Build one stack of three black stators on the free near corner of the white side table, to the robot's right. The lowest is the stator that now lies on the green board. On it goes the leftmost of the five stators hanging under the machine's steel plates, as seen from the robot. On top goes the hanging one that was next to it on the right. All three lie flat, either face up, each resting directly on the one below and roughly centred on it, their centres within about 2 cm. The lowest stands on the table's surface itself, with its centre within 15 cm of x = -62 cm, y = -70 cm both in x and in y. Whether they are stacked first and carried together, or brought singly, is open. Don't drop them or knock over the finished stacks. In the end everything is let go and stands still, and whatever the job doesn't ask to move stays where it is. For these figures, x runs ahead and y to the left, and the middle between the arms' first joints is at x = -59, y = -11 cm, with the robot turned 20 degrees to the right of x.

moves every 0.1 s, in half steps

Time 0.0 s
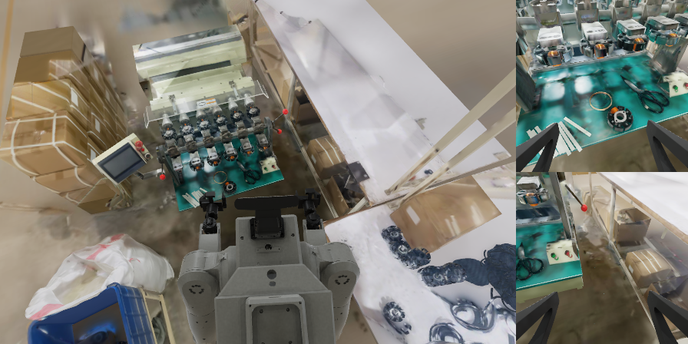C561 R565830406495537593600500505089e568817247 L443826400496535593600501504089e457818242

L487502515
L472500530
L459500547
L452498553502502502500
L452500555
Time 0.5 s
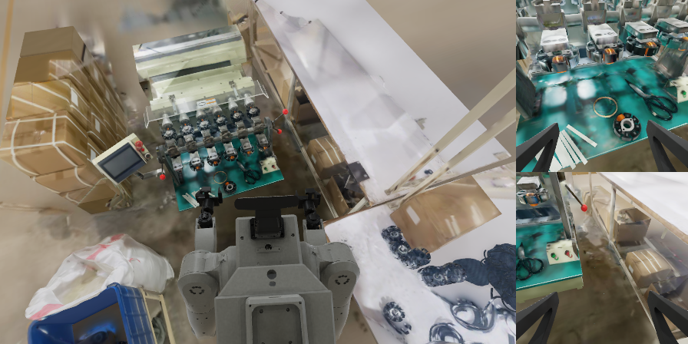C561 R565830406495537593600500505090e568817247 L436828408497535594600500503089e454821251

L452502555
L454502555500502500500
L454500555
L450498557
L452498553
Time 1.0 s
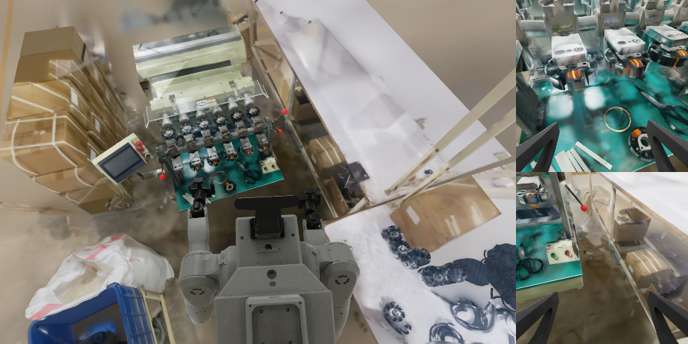C561 R565830406495537593600500505090e568817247 L425830421498535594600499502089e446824264

L470498534
L474498528502502502500
L474500528
L470504528
L472496524
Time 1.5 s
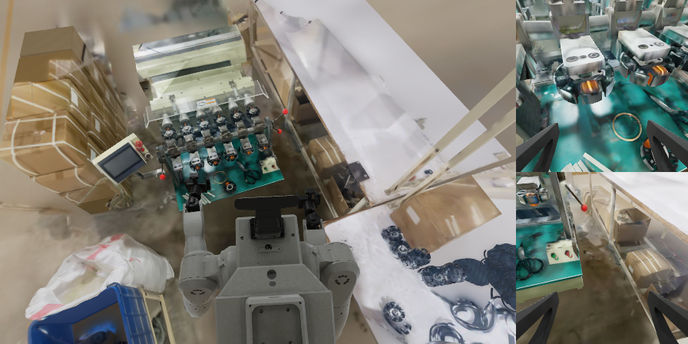C561 R565830406495537593600500505090e568817247 L419831428499535593600500501089e442825272

L483490521
L485494517
L483498513
L485496513
L485494513502500500500
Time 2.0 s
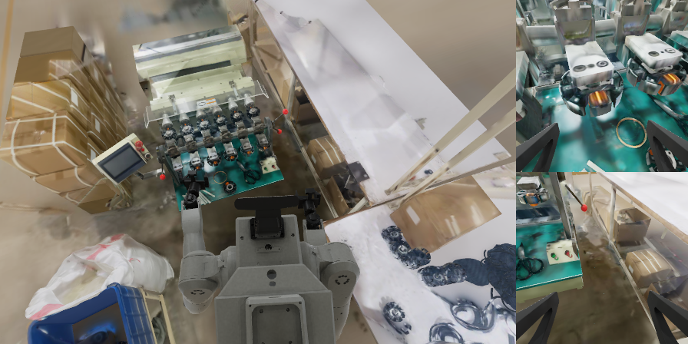C561 R565830406495537593600500505090e568817247 L417831432499535594600499501089e440825275

L485496513
L487496509
L492496505
L496494502
L496496502
L496496502
L496496502
L496496502
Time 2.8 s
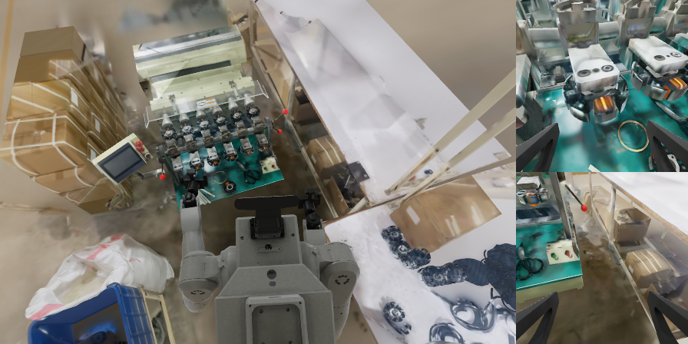C561 R565830406495537593600500505090e568817247 L415831433499534594600499501089e439825277

L498498500
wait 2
L493502514
L488502527
L491500544
L497496550
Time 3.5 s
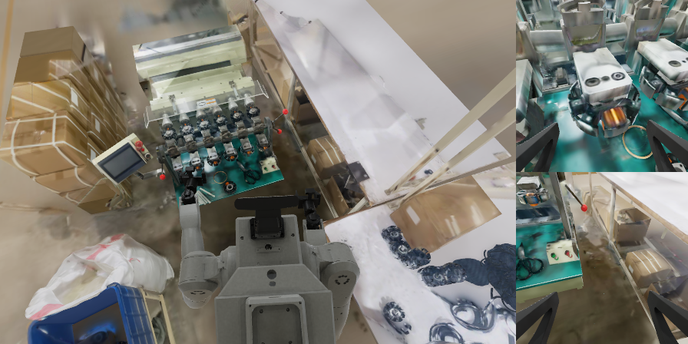C561 R565830406495537593600500505090e568817247 L413831439499535594600499502089e438825282

L501496550
L503496548
L502498538
L500498528
L501498514500500500460
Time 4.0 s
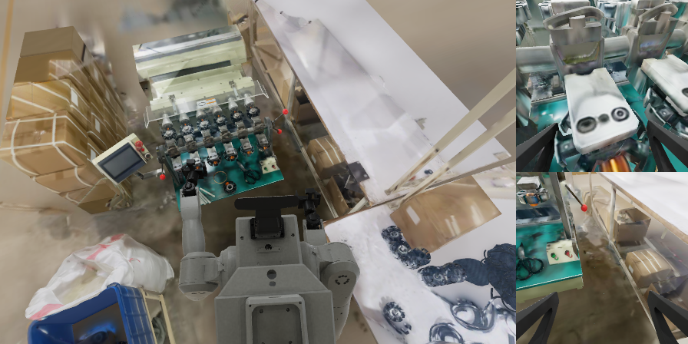C561 R565830406495537593600500505090e568817247 L413830448500534594600499501085e438825292

L502500506500500500460
L502502502500500500460
L502504500498500500460
L502506498498500500460
L502512498
L502520500496500500490
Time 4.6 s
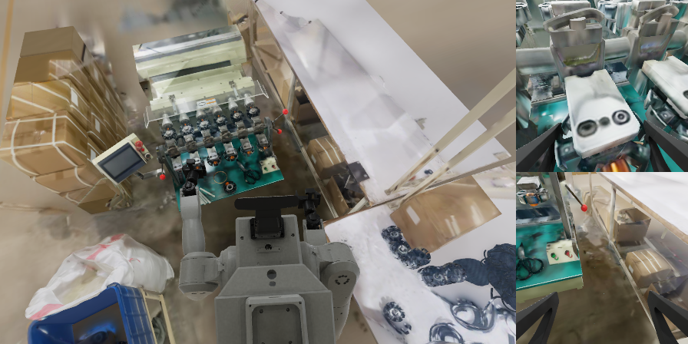C561 R565830406495537593600500505090e568817247 L413830448500534594600499501081e438825292

L502524500494500502490
L500532498492500501490
L502542498492500499490
L502552498492500499490
L500560498492500499490
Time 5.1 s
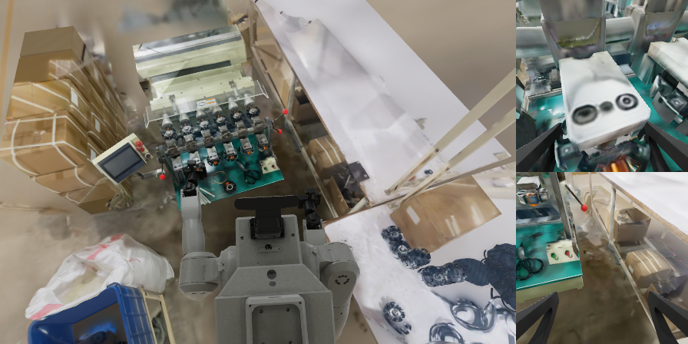C561 R565830406495537593600500505090e568817247 L413839448500539592600499501081e437825292

L500538500
L502508506
L501500510506500500490
L503510488506500500490
L502516468508500501490
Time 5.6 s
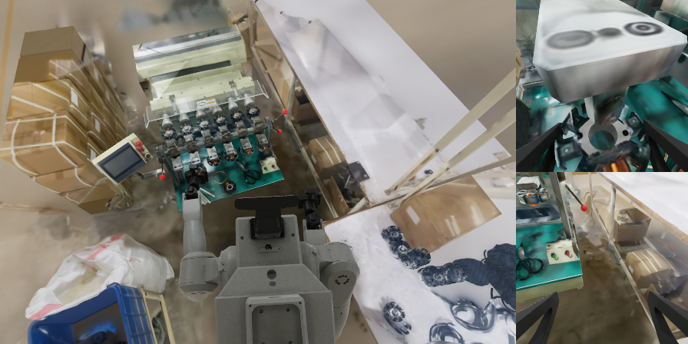C561 R565830406495537593600500505090e568817247 L413846446500538592600499501081e438825290

L515524457506504500490
L527536452504506500490
L548528471504512500490
L563518490504514500490
L570508505506516500490
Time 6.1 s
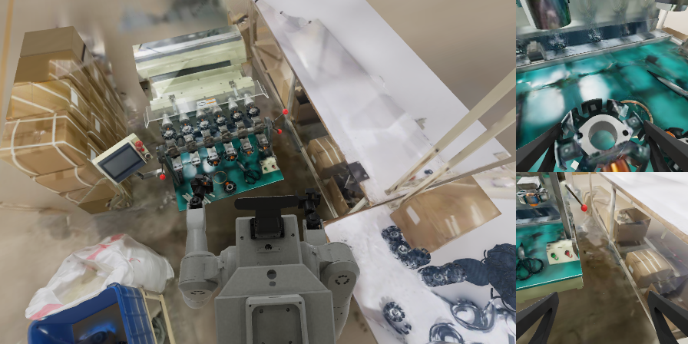C561 R565830406495537593600500505090e568817247 L423857437507539592600500493081e440825281

L564506504506516500490
L562514500504516500490
L562518500504516500490
L562516500504516498490
L564514502504516498490
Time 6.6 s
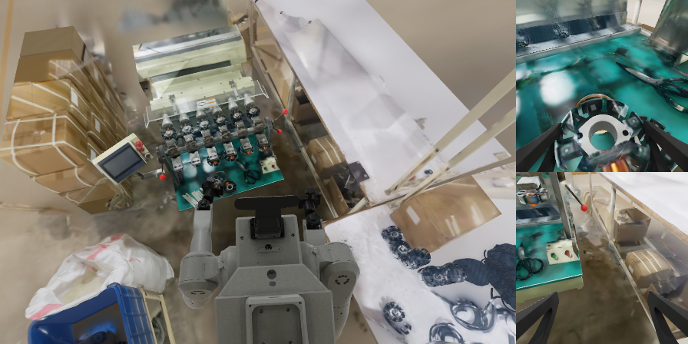C561 R565830406495537593600500505090e568817247 L440865436520538590598499478081e441825280

L562512504504514500490
L560510506504514500490
L538498508506510500490
L529496510506506498490
L529498510506506498490
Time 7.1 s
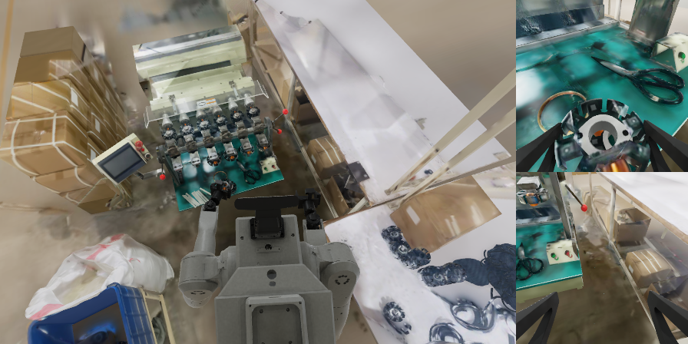C561 R565830406495537593600500505090e568817247 L451871435529538588595499469081e442825281

L532502508504508500490
L528498508504506500490
L518498507504504498490
L509498509506502498490
L505498510
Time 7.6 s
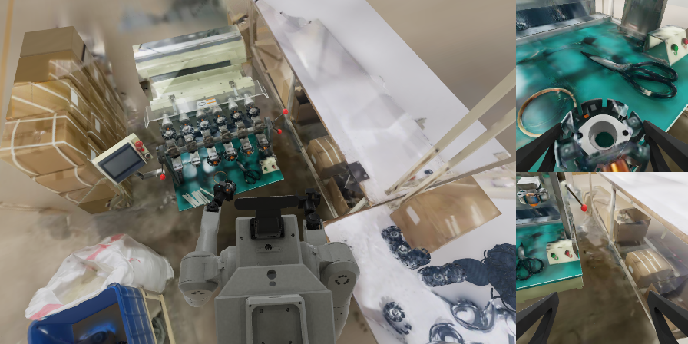C561 R565830406495537593600500505090e568817247 L455875434532539587594499466081e442826282

L507496510
L507494510
L509494511
L509492511504502498490
L505488510
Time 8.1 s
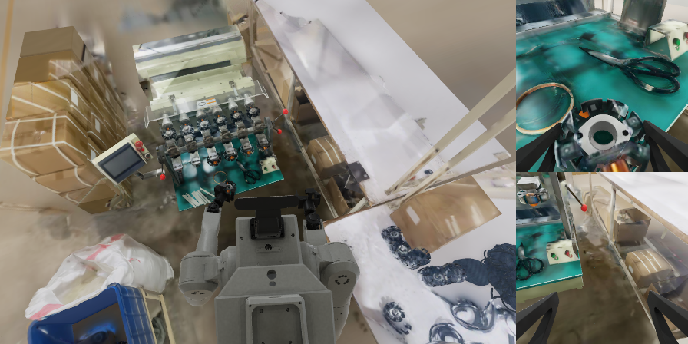C561 R565830406495537593600500505090e568817247 L456878434532539586594499465081e443826283

L503482510
L503482510
L503482510
L503482510
L501484508
L502488504
L502494502
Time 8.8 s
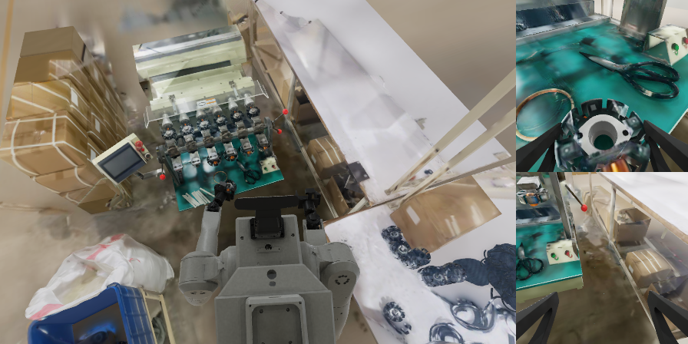C561 R565830406495537593600500505090e568817247 L456876436533537587594499465081e443826284

hold
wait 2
L504504504
L507510508
L506514506
L502516504
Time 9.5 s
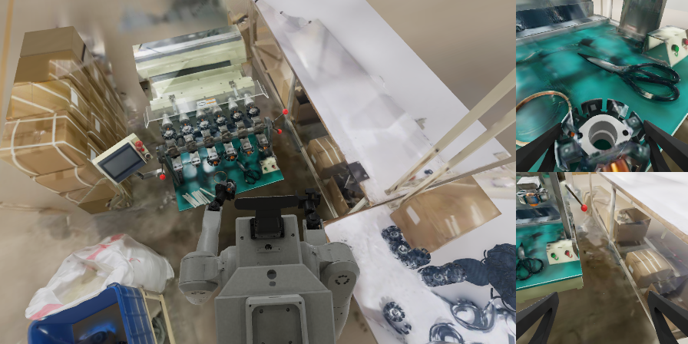C561 R565830406495537593600500505089e568817247 L457877437533536587594499465081e443826285

L498512500500500502514
L498508498500500502509
L498502500500500502508
L496510496
L497516492
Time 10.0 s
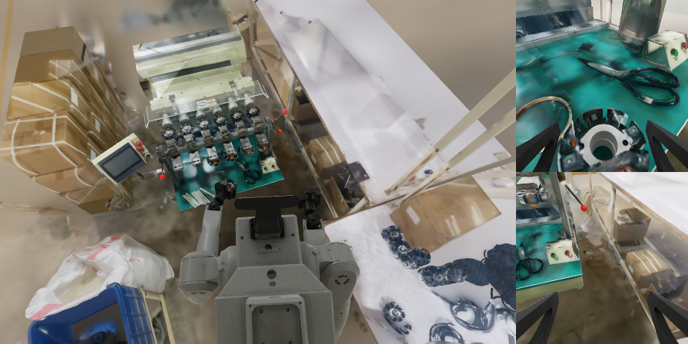C561 R565830406495537593600500505089e568817247 L457876438533534588593500464088e444826286

L497518492
L498514494
L500488496
L498464496
L490422499504494498500
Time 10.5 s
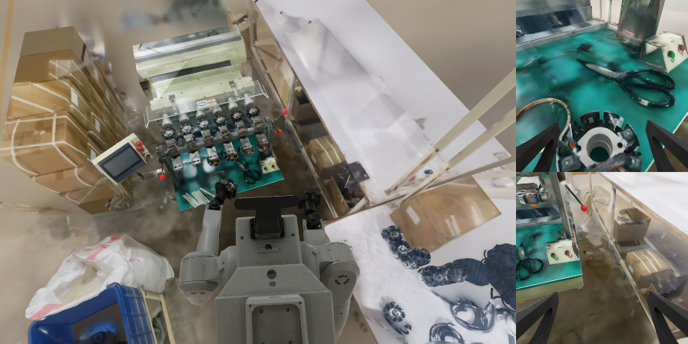C561 R565830406495537593600500505089e568817247 L458871438533536587594499465088e444826285

L480402499504490498500
L458396495502480500500
L448400493502474500500
L445404490502470498500
L451408489500470498500
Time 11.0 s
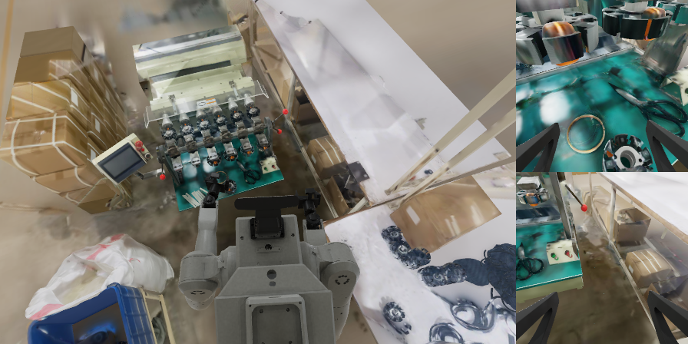C561 R565830406495537593600500505089e568817247 L445846437514534593599501485088e446826279

L456408497500472498500
L457408507500474498500
L471442514500484500500
L491470517
L499490516
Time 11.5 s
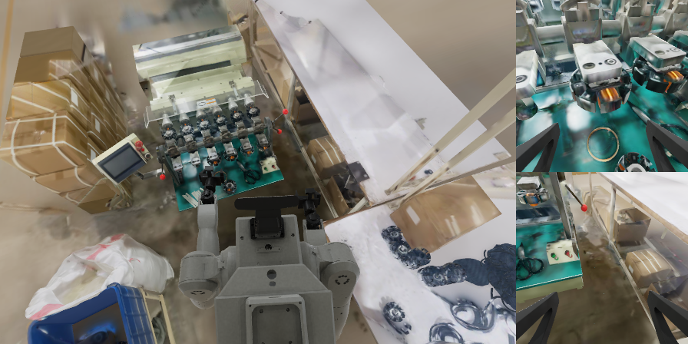C561 R565830406495537593600500505089e568817247 L438831439500533594600499500088e452826281

L497498514
L497500514
L497498514
L497494512500498500500
L497496508
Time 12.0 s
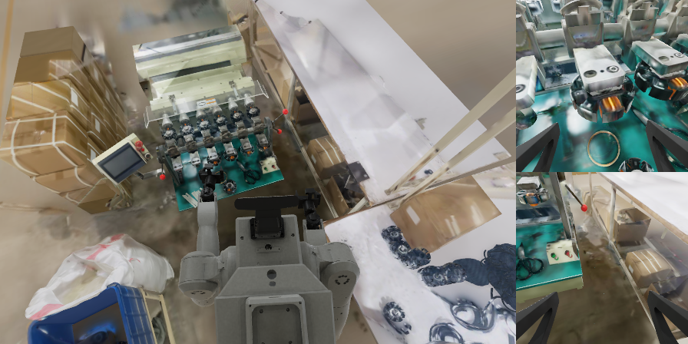C561 R565830406495537593600500505089e568817247 L437830442500534594600499500088e451827284

hold
L498504500
L498504500
L498504500
hold
hold
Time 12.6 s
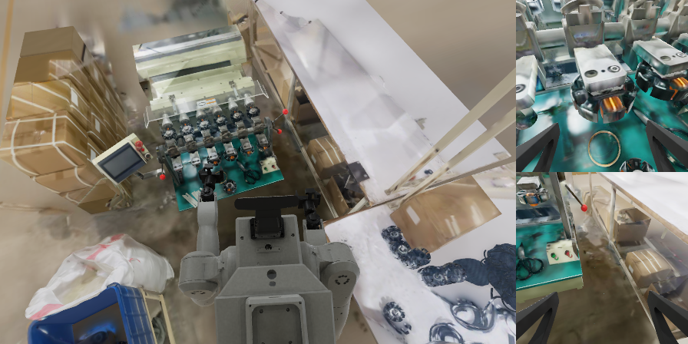C561 R565830406495537593600500505089e568817247 L437830442500534594600499501088e451826285

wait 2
L501500514
L502500530
L503498544
L503494550
Re518500499 L501494550
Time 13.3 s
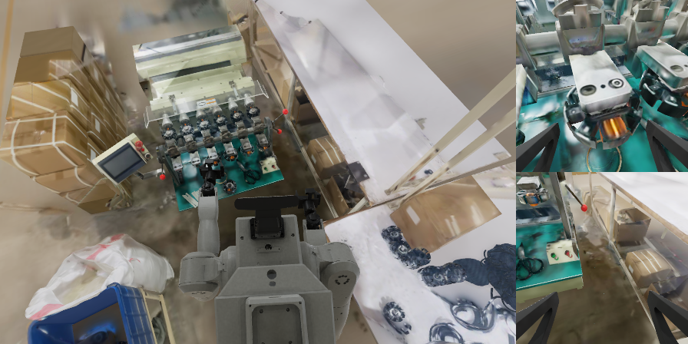C561 R565830406495537593600500505089e568817247 L437831450500535594600499501088e451826292

Re522500499 L499494548
L500494536
L502494528
L503496516502500500460
L504500506502500500460
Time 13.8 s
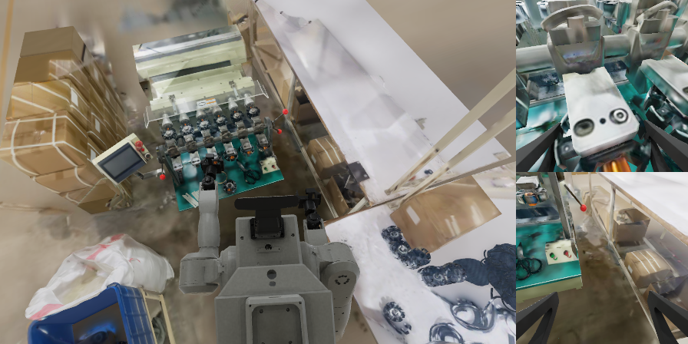C561 R566830406495537593600499505089e571817247 L437830457500534594600499500081e451826299

L500500500500500500460
L500502500500500500460
L500500500500500500460
R482510505500492500500 L500508500
R461520508500484500500 L500516500496500500490
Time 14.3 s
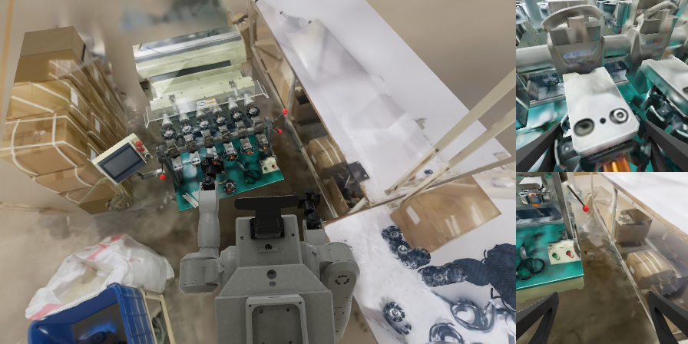C561 R563831407492537593600500508089e572817248 L437830457500534594600499500081e451826299

R447532511500478500500 L500522500494500500490
R445532514500478498500 L500528500492500499490
R441534516500476498500 L500538500492500499490
R441532516502474500500 L500548500494500500490
R443532516502476498500 L500556500494500500490
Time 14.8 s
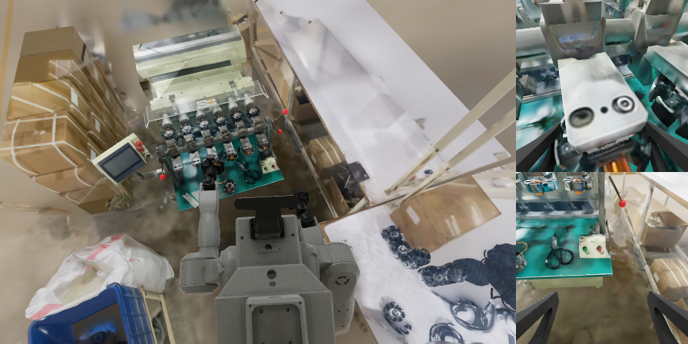C561 R547839409472536589596501530089e578818254 L437838457500539592600499501081e451826299

R445534516500476498500 L500542500
R441534516500474498500 L502510504
R445532518502476498500 L501500510508500501490
R445532518502476498500 L503510486506500500490
R443532516500476500500 L504516464506500500490
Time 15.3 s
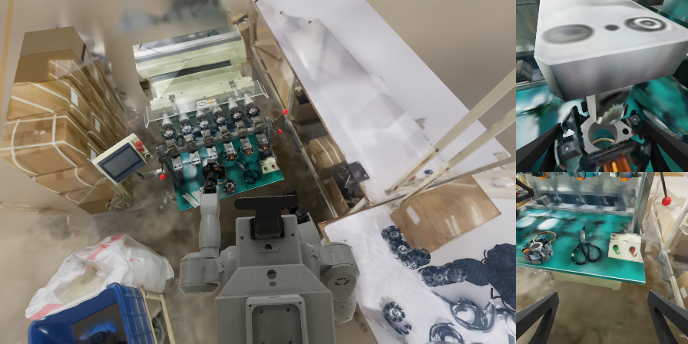C561 R530848412453536581586501550089e583821263 L437847455499539592600499501081e451826297

R443532518502476500500 L513524451508506501490
R445532520502476498500 L524536445506512500490
R445534518500476498500 L539534456504522500490
R445530518502476498500 L548528467504528500490
R445530520502476498500 L545516479506528502490
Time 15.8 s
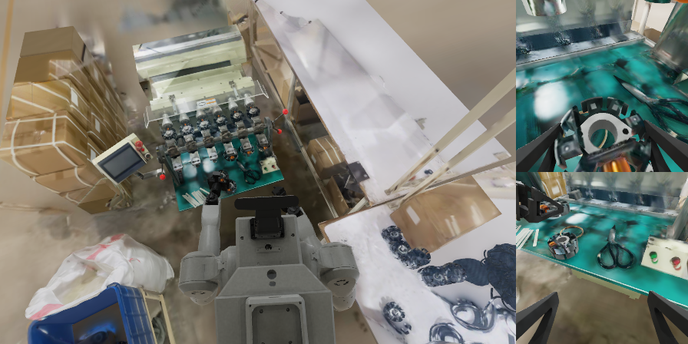C561 R514856415436535568573501568089e585823276 L447859442514538591599498486081e449826285

R445532520502476498500 L545520479506528502490
R469518516502486500500 L525510488504516500490
R475516514500488500500 L523512487502514500490
R469520510500486500500 L525510490504516500490
R465524512500486498500 L531512492506518500490
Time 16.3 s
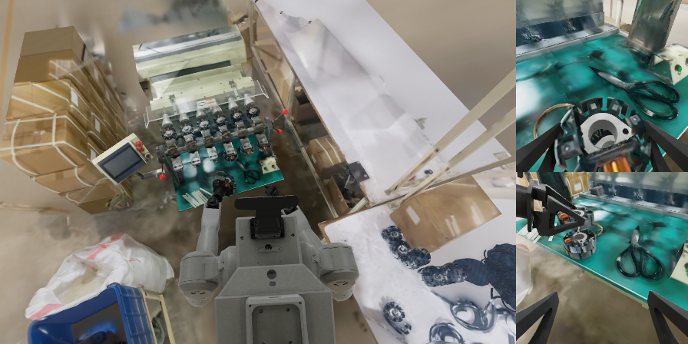C561 R503863417426535558562501579089e584825286 L455866438528538588595499470081e444826283

R481508513502492498500 L514504495504510500490
R487506511500494500500 L506500500504504500490
R484510505500492500500 L504496504506504498490
R480514503500492500500 L504498504504504498490
R484508505500494500500 L504496506
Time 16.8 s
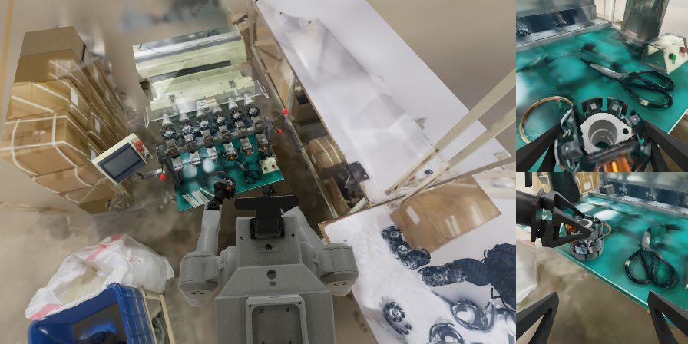C561 R499865418423535553557500583089e583825291 L456871436531539587594499467081e443826283

R488506507500496500500 L503492508
R488506507500494500500 L505490508506504500490
R486506505500494500500 L506492506506504500490
R486506505502496500500 L506492506506504500490
R492502503 L503488508
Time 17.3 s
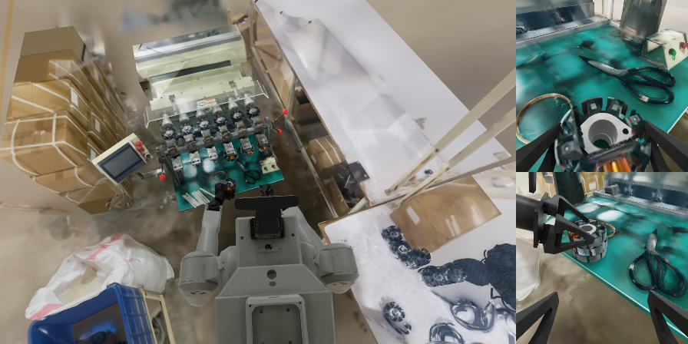C561 R496866419421534550553500585089e582825294 L457873436532538587594499466081e443826283

R496502502 L501484508
L503480510
L503480508
L502484506
L502488504
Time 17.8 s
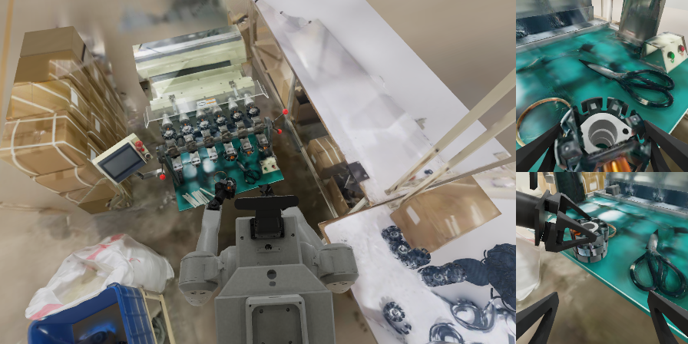C561 R496867419420534550553500585089e582825295 L457871437533537587594500465081e443826284

L502494502
hold
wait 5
L498506500
L498512500
L498518500
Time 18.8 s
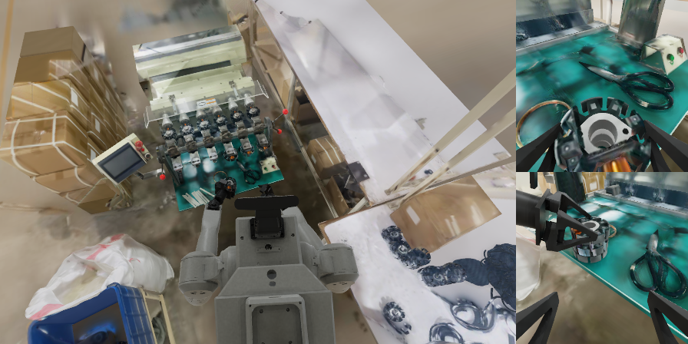C561 R496867420420534550553500585089e582825295 L457871437533536587594500465081e443826284

L498520498
L500514498498500498514
L500508500498500498509
L500504500498498500508
L498510498
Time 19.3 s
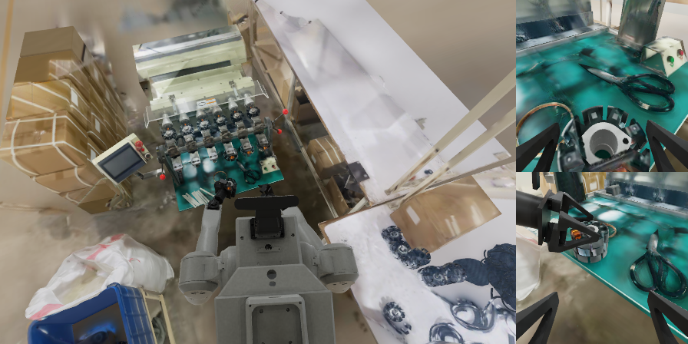C561 R496867420420534550553500585089e582825295 L457871438534534588593500464088e443826285

L499518492
L497522490
L498514494
R484508505500496500500 L491498479
R467518512500494500500 L486480463
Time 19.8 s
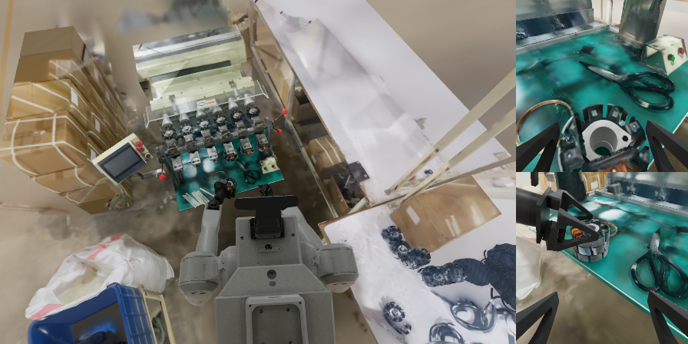C561 R494868420420535549552500586089e581825296 L457870436533536587594499465088e442826283

R457518517500492500500 L481466447502500500500
R457512519500492500500 L476464438
R461512520 L474464436
R479508513502498500500 L489478459
R475510508500496502500 L491476459
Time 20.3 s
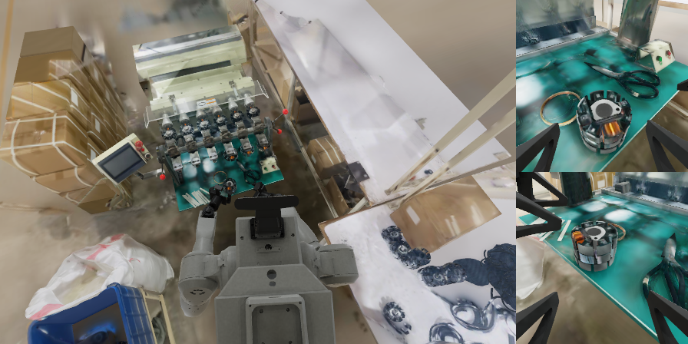C561 R485872424417534545547500588089e575826304 L452863424532535588594500465088e439824269

R471516510500494500500 L483466451
R467520514500494500500 L481452447
R473504514 L485480457500502500500
R471506514500496502500 L490488467
R469512512500494500500 L494484474
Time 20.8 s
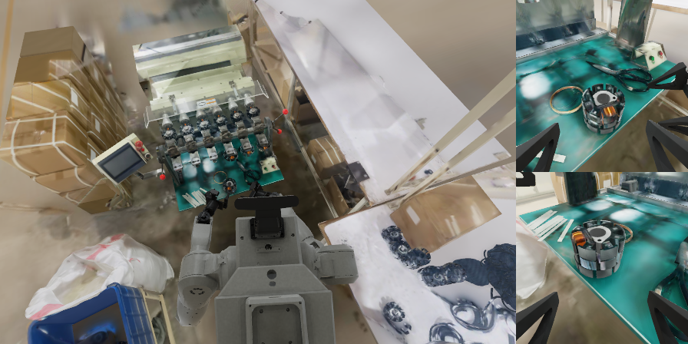C561 R479876426415535541543500590089e570825310 L449856414533535588594500465088e436821260

R469516512 L496478476
R473508510502496502500 L493484482
R479506509 L495494488
R486508507500496500500 L501500492
R486506505
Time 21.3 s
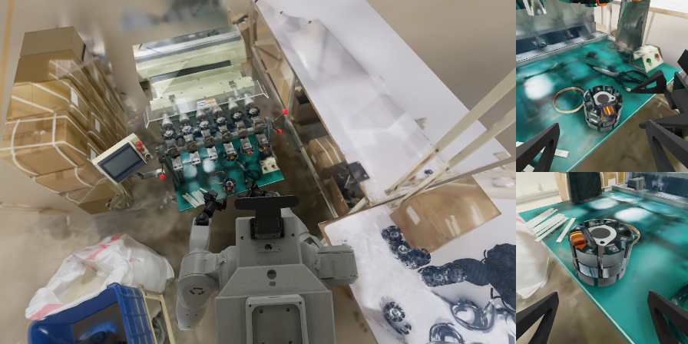C561 R474879428414534538540500591089e566824315 L447853412533534588594500465088e435820256

R486504507
R486504507500498500500
R486506505
R490502503
R494500502
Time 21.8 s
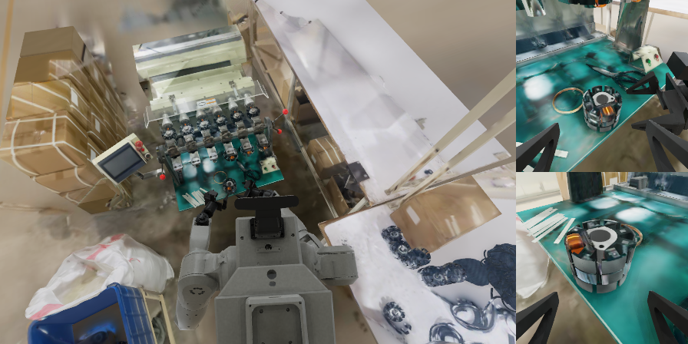C561 R471880430414534537539500592089e564824318 L448853412533534588594500465088e435820256

hold
hold
hold
hold
R486502501
R474504504
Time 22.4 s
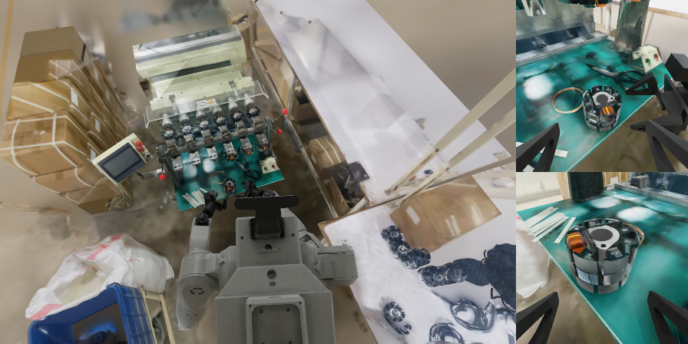C561 R470881429414535537539500592089e562823319 L448853412533534588594500465088e435820256

R459504509
R451502517
R450506523
R452506523
R459508521
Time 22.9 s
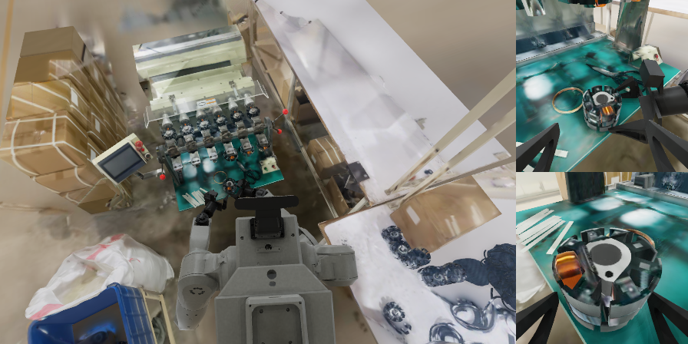C561 R459883433414534537539500592089e554821325 L448853412533534588594500465088e435820256

R463508518
R475510514e486486533
R481508511e494488530
R495504508500498500460
R502502504500498500460
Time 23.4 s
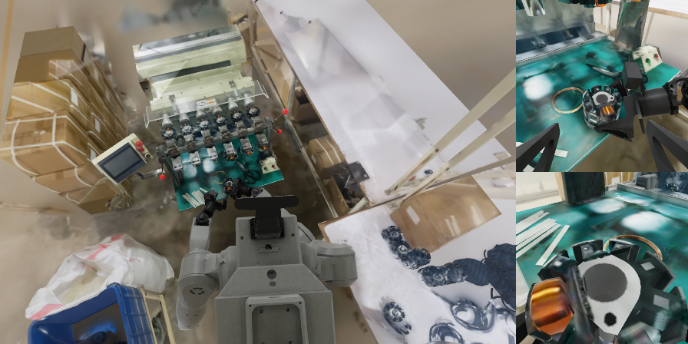C561 R453884436413534536539500592083e549818331 L448853412533534588594500465088e435820256

R502502500500500500460
R504502500500500500460
R504504498500500500460
R508480499
R510458497
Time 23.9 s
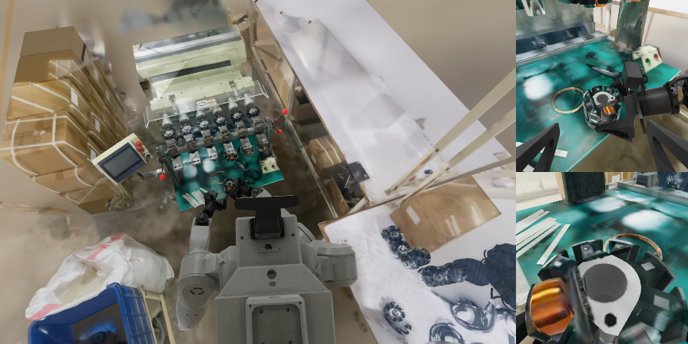C561 R454884435414536536539500592083e551819330 L448853412533534588594500465088e435820256

R512442497
R506426502504500506490
R495432512505500508490
R485438519509500511490
R481448521507500508490
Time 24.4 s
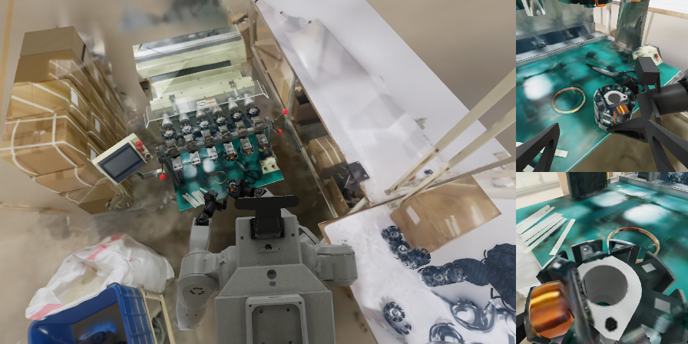C561 R459882432415540535539502592083e557821325 L448853412533534588594500465088e435820256

R481450519507500508490
R481450519507500510490
R481450519507500510490
R485458517507500508490
R489472513504500504490
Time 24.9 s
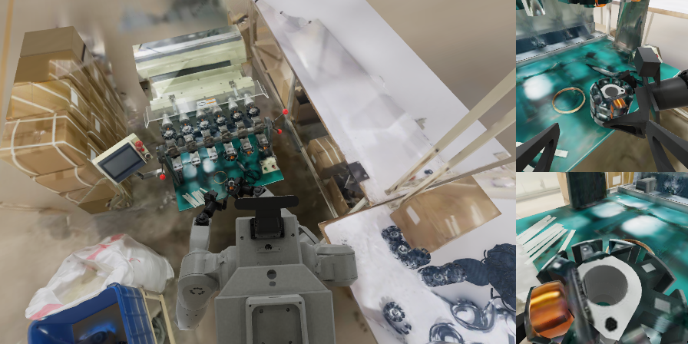C561 R457877434414536536538500592083e556821326 L448853412533534588594500465088e435820256

R495486508
R500496502
hold
hold
R521494491500504500490
R539488482500508500490
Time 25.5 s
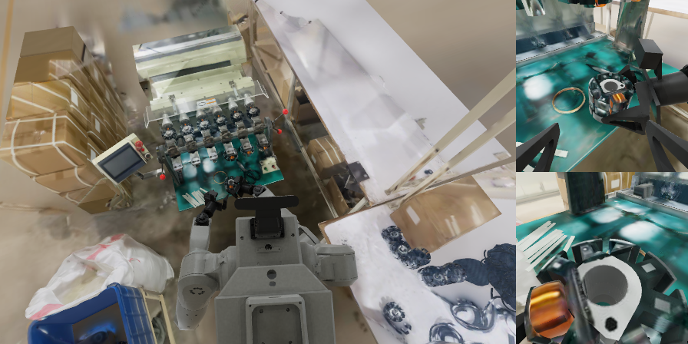C561 R457873434414535537540500592083e558821324 L448853412533534588594500465088e435820256

R560488472500510500490
R574494467498510498490
R576494465498510498490
R574490467500512498490
R570484466500512500490
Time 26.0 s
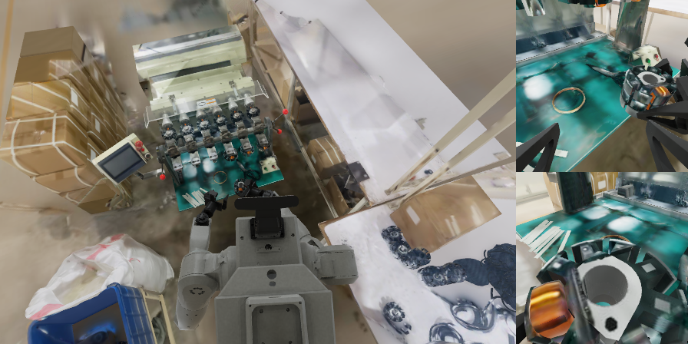C561 R474869428418535546549500587083e570825310 L448853412533534588594500465088e435820256

R566484464500510500490
R568486464500510498490
R570488464500510498490
R570486464500510498490
R570486464500510498490
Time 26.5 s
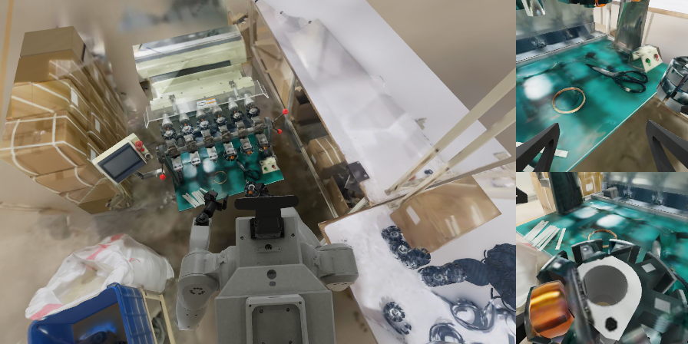C561 R490863421423535554557500582083e581825296 L448853412533534588594500465088e435820256

R568486464500510498490
R566486464500510498490
R567486462498510498490
R569486462498510498490
R569488462500510498490
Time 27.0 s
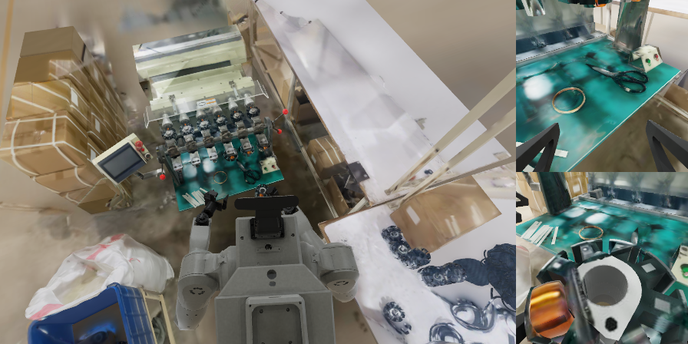C561 R506858414429535561565501576083e590823282 L448853412533534588594500465088e435820256

R569490462500510498490
R569492462500510498490
R569492462500510498490
R569492462500510498490
R569494462500510498490
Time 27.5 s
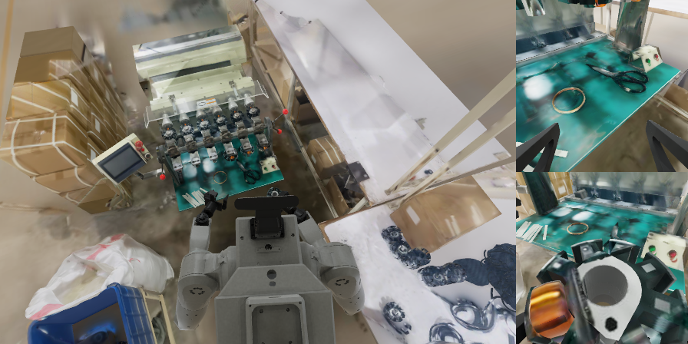C561 R523854407435535568573501568083e597819269 L448853412533534588594500465088e435820256

R569494460500508498490
R569496460500508498490
R569498460500510496490
R569500462500510496490
R569502460500508498490
